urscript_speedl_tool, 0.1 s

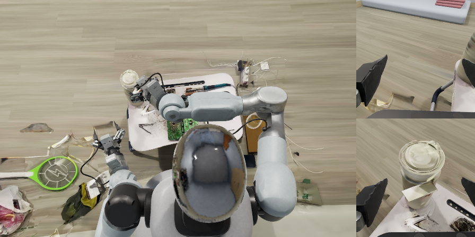R -194 1001 510, -55 58 60, 73 0 68, 92. L -348 1075 344, -42 26 87, 90 0 43, 92. Camera 1513, -1 94 33, 100 1 0

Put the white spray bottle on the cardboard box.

speedl(in_tool([0.003, 0.003, 0.068, 0.00, 0.00, 0.00]), a=5) # right
rq_move(0) # right
speedl(in_tool([0.000, 0.000, 0.000, 0.00, 0.00, 0.00]), a=5) # left
rq_move(0) # left
